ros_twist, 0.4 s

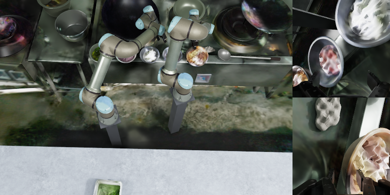R 384 -568 56, -41 2 -91, -91 9 41, 45. L 475 -306 124, -42 -28 -87, 81 32 -49, 87. Camera -880 293 1920, 44 -15 -89, -32 -95 0

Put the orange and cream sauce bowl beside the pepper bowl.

right_twist: {linear: {x: 0.089, y: -0.003, z: 0.203}, angular: {x: 0.00, y: 0.00, z: 0.00}}
right_gripper: {position: 0.085}
left_twist: {linear: {x: 0.000, y: 0.000, z: 0.000}, angular: {x: 0.00, y: 0.00, z: 0.00}}
left_gripper: {position: 0.088}
